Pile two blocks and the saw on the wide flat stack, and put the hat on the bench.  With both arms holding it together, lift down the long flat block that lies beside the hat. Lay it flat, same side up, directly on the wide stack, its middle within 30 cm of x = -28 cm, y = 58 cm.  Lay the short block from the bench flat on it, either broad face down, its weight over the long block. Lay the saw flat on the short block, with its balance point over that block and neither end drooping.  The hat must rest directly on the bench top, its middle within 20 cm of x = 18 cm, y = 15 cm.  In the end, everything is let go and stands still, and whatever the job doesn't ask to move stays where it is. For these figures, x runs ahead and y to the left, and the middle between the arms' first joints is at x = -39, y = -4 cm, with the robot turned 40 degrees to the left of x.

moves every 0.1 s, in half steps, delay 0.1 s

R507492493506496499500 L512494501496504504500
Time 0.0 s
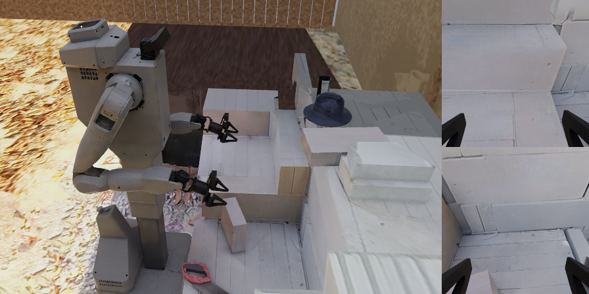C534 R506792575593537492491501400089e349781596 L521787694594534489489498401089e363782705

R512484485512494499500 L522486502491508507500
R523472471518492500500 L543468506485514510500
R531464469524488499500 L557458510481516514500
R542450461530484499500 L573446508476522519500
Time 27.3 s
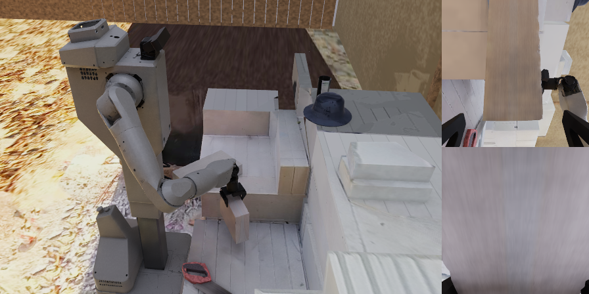C534 R514835605507600498592494538073e442753528 L426847689596497473498400503090e343755749

R540466456522484478490
R552454462523484473490
R567440467535474466490
R575428468544470459490
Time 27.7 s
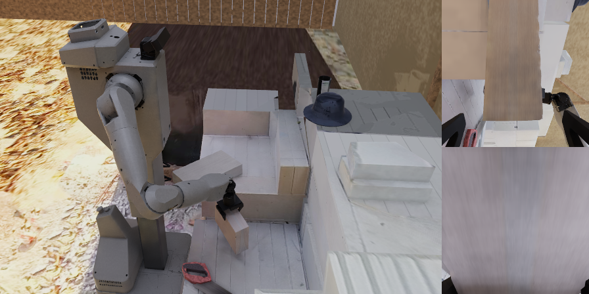C534 R512839593511599511587485547073e431749516 L426847689596497473498400503090e343755749

R568426457538474462490
R554426462536474464490
R546424479541472466490
R539412506545472467490
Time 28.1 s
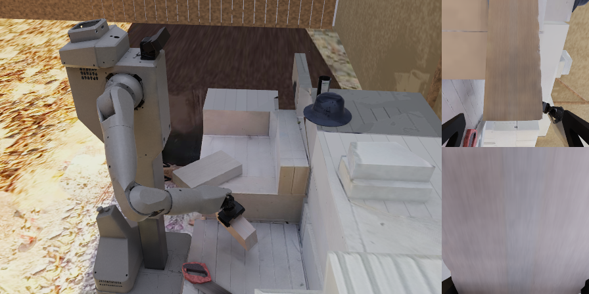C534 R515836581521591535572461558073e421741506 L426847689596497473498400503090e343755749

R537400528551472467490
R537384548555472464490e482484486
R536374557555472464490e487490491
R525368570557472468490
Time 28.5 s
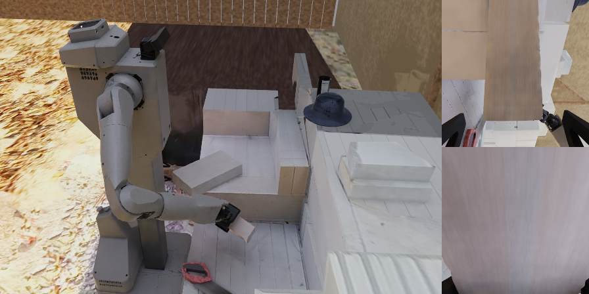C534 R510830580520578560550439562073e415737502 L426847689596497473498400503090e343755749

R515366581559472472490
R504358592560472474490
R499350603564470473490
R494332611569466471490
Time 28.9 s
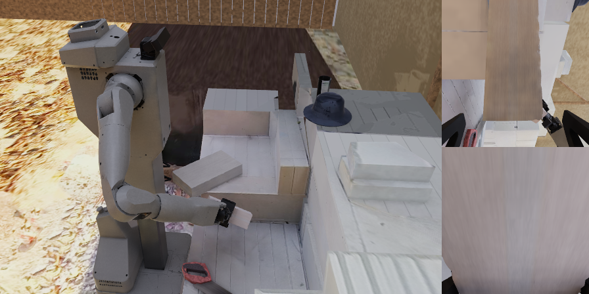C534 R505824585514567573536428559073e413736501 L426847689596497473498400503090e343755749

R487312624579460470490
R476294637589452467490
R458272657601442463490e535504510
R440256675608432460490e544506514
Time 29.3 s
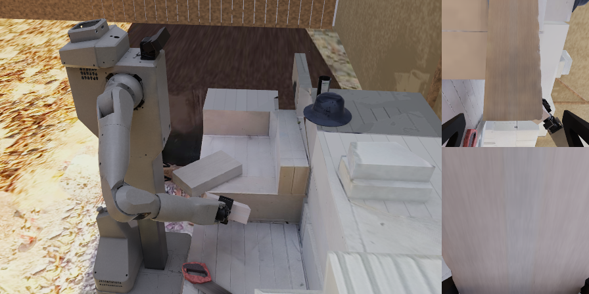C534 R504821588512562577528423558073e412736501 L426847689596497473498400503090e343755749

R424238691618424457490e554508518
R416234716620422457490e565512523
R409228741622418457490e576516530
R403230768620420459490e586520535
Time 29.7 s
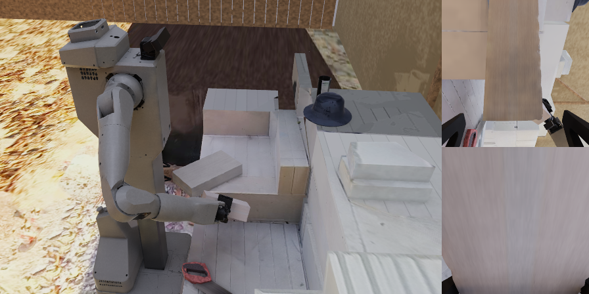C534 R503820589511561579526422557073e412736501 L426847689596497473498400503090e343755749

R400230796620420459490e597526544
R402230794620422459490e603518541
R400230808618422459490e611520545
R399232806618422459490e615514542
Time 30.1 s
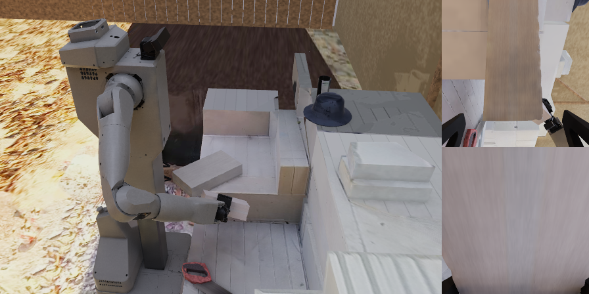C534 R503820590510560579525421556073e413737501 L426847689596497473498400503090e343755749

R399232806619424461490e619508542
R399234804619424461490e623504539
R401234802617424462490e627500539
R401234800617424462490e629494537
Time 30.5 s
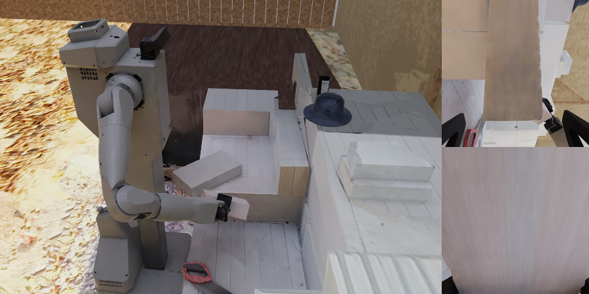C534 R503820591510559580524421556073e413737501 L426847689596497473498400503090e343755749

R401234798617424462490e633490536
R403236798617424462490e636486534
R401236798617424462490e640482534
R401236798617424462490e642478533
R395248807613426464490e647480539
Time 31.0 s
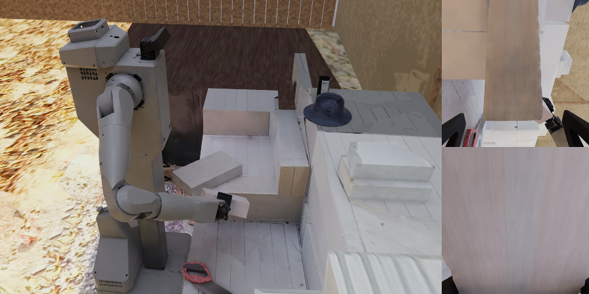C534 R503817593509557582522419554073e414736501 L426847689596497473498400503090e343755749

R392266793607428465490e643482537
R391282769597432468490e633484536
R402294736590438472490e618486534
R417304704584446477490e606484529
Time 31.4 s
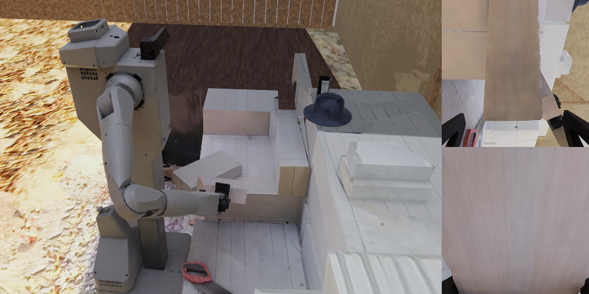C534 R500811607503546589513412545073e419736503 L426847689596497473498400503090e343755749

R428314676578454480490e595482526
R436324658573458482490e587484523
R441334645569462485490e579486522
R442342635567464487490e573486521
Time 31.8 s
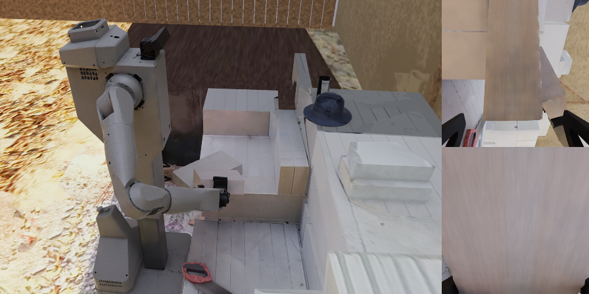C534 R497807615498540592506408540073e423736504 L426847689596497473498400503090e343755749

R445348624563468489490e566488519
R450352616561470490490e562488518
R457356607559474492490e558488516
R460360601557476492490e554488514
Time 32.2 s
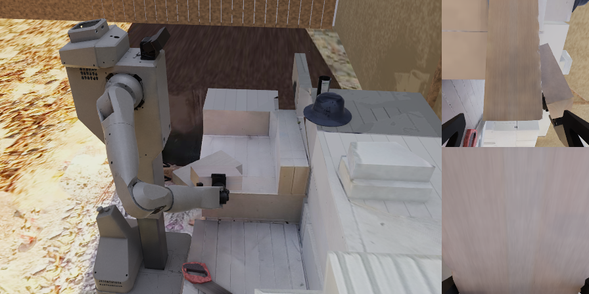C534 R495805619495537593503407537073e425736504 L426847689596497473498400503090e343755749

R464362596555476492490e552490515
R465366592556478494490e550490515
R467368588554480494490e548490513
R469370586554480494490
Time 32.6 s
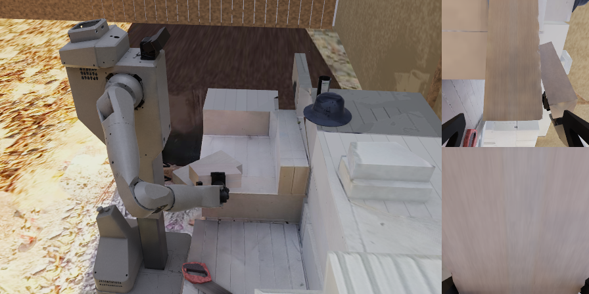C534 R494803621493535593501406535073e426735504 L426847689596497473498400503090e343755749

R471372584552482495490
R472374579552482497490e541490512
R474376577550482497490e541490512
R474376575550484497490
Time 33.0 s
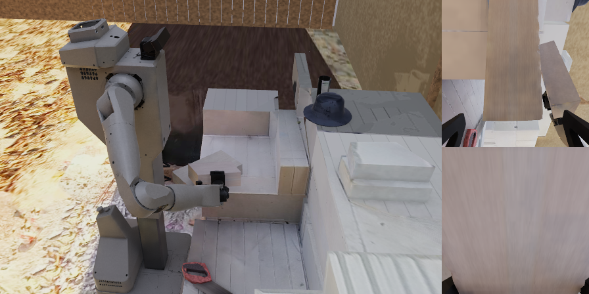C534 R494803622492534594500406534073e427735505 L426847689596497473498400503090e343755749

R475378573550484497490
R477378571548486497490e539490510
R479380571548486497490e537490510
R479380569548486497490
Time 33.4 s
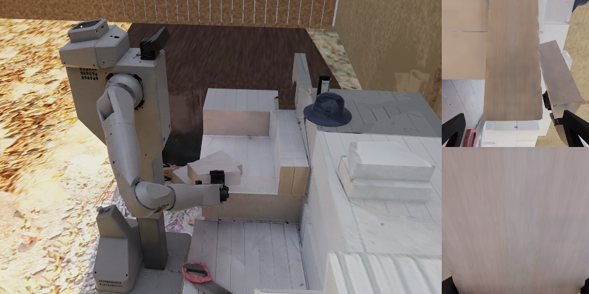C534 R493802623491533594499406533073e427735505 L426847689596497473498400503090e343755749

R481382568548486497490
R481382566548486499490e535490510
R483384564546488499490
R480380579546488499490
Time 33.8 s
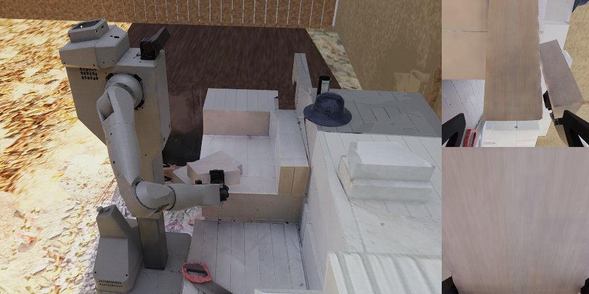C534 R493802623491533594499405533073e427735505 L426847689596497473498400503090e343755749

R477378591546488499490e546494515
R473374609546488499490e552498521
R471368628546488499490
R470368634546488499490
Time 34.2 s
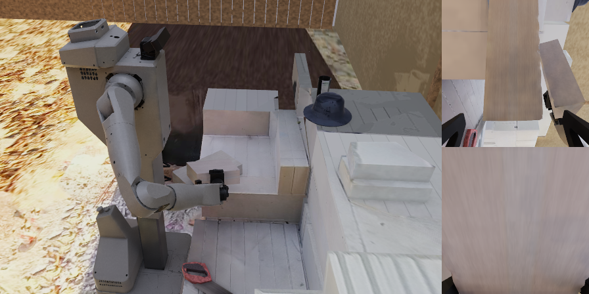C534 R492801625490533594498405532073e428736506 L426847689596497473498400503090e343755749

R476372613544492501490e555500524
R491384565543496506490e539486510
R515410525533504505490
R533424511524504499490
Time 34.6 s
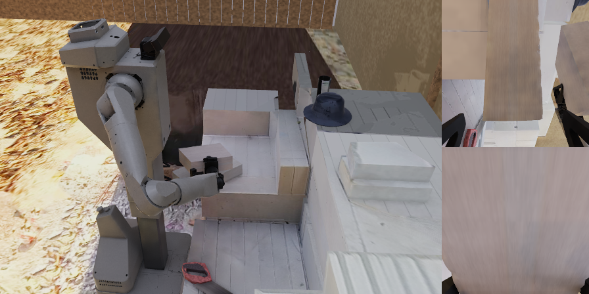C534 R484794641483523596496403523073e434738509 L426847689596497473498400503090e343755749

R532422513526506501490
R518414520530502503490
R509410525533500505490
R506418523531500505490
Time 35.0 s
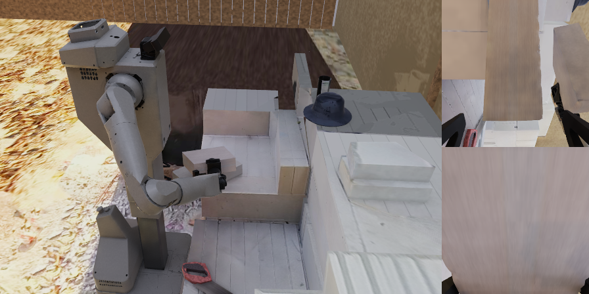C534 R488794639485525596495403525073e435736509 L426847689596497473498400503090e343755749

R506436517524500503490
R505464510514500501490
R500490502
R498506496
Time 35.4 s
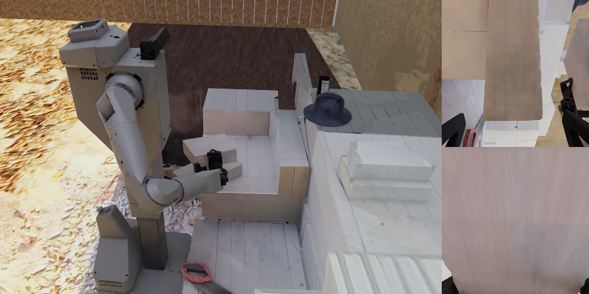C534 R489784643485513598496401513073e436736509 L426847689596497473498400503090e343755749

R498506496
hold
hold
hold
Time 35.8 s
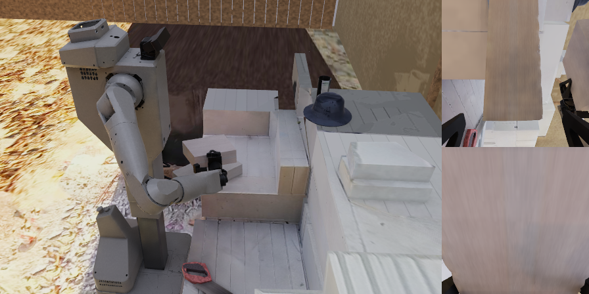C534 R488785642485514598496401513073e436736509 L426847689596497473498400503090e343755749

hold
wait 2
R501506506
R499516510
R498536522
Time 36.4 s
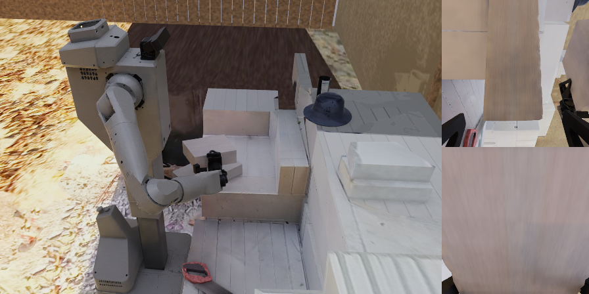C534 R489786642485513598497401512073e436737510 L426847689596497473498400503090e343755749

R496552535
R491572547
R488584556
R486590560
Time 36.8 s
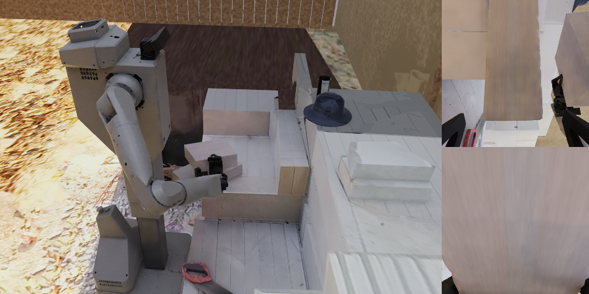C534 R490796647486513598496401513073e438743515 L426847689596497473498400503090e343755749

R486588560e505566564
R489576545e498560555
R490564535
R490556523
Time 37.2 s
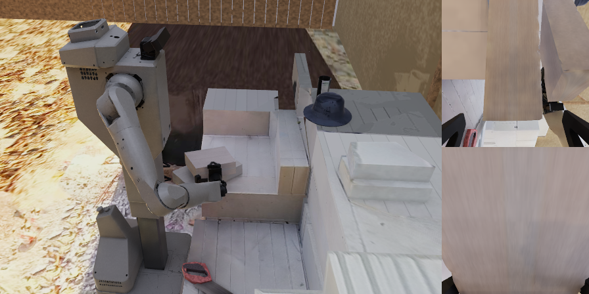C534 R488814655486514598496401514073e439754525 L426847689596497473498400503090e343755749

R494554517
R493546513502498500490
R493538513504498500490
R489534513504498500490e489528529
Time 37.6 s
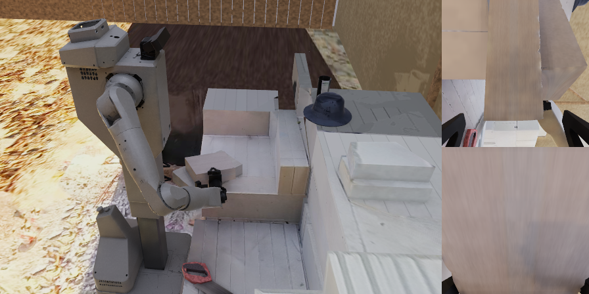C534 R489823656486511598497401511073e439758531 L426847689596497473498400503090e343755749

R489538513502498500490e487530530
R485540512500498502490
R483540512498496500490
R485532512494496499490
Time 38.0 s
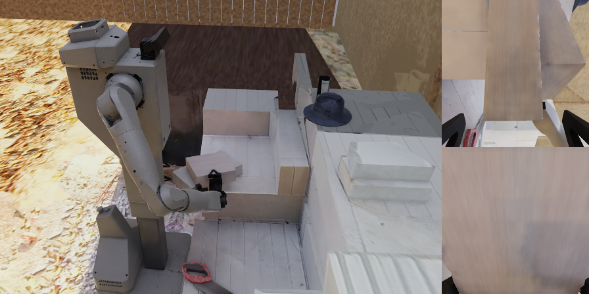C534 R489826656487504599498400504073e438762534 L426847689596497473498400503090e343755749

R483528514492496499490
R481524514492494499490
R483524514492494499490
R481524512492496497490
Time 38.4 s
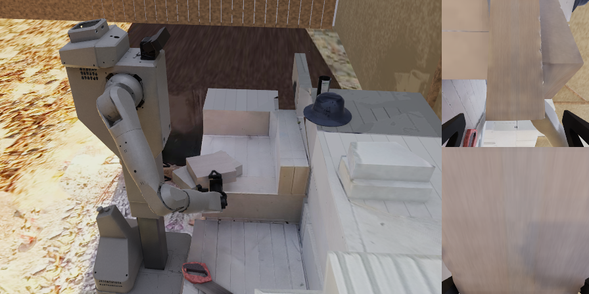C534 R490827656487503599498400503073e438763535 L426847689596497473498400503090e343755749

R481524512490496497490
R481522512492496499490
R483522512492496499490
R484522500492496497490
R487522487492496497490
R485522490492496499518
R487522491492496499518
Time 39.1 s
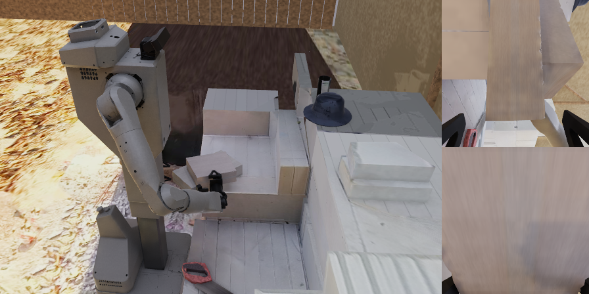C534 R490826656487503599498400503073e438763535 L426847689596497473498400503090e343755749

R487524491490496497516
R487540493481496496500
R487542493481496496500
R487542493483496496500
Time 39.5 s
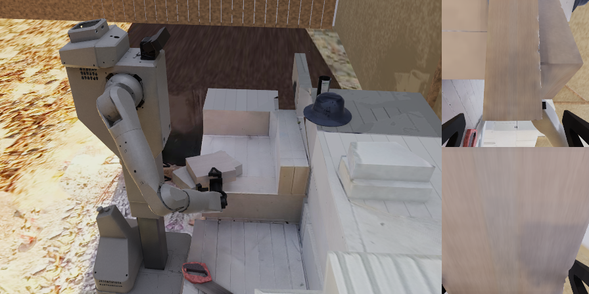C534 R490824656486499599499400499091e438762535 L426847689596497473498400503090e343755749

R487538493485496495500
R489536493486496497500
R489534493488498499500
R489530493492498499500
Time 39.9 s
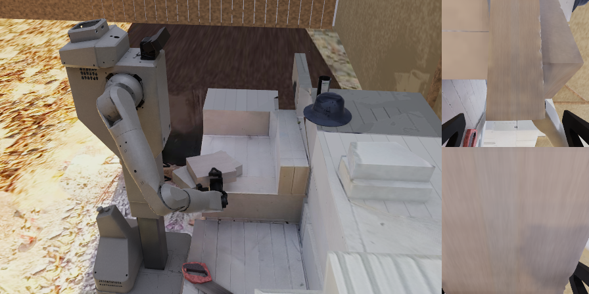C534 R490824656486502599498400502091e439762535 L426847689596497473498400503090e343755749

R487526493494498501500
R491520495
R491516495
R495512494
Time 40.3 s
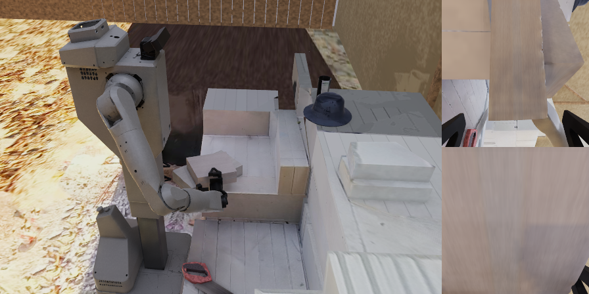C534 R489825657485502599498400502091e439762535 L426847689596497473498400503090e343755749

R495512494
R498508496
R500504498
hold
